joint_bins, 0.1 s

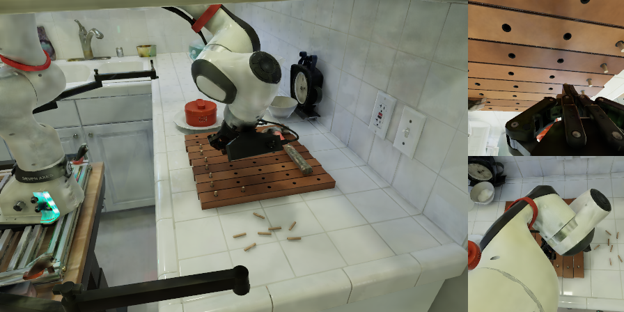R joints -28 14 8 -122 30 113 -138, 488 -58 66, -12 56 -82, -98 -19 2, 4. Camera 344 -796 500, 19 83 -52, 97 -23 0

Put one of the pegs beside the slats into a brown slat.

128 129 128 128 129 128 127 1
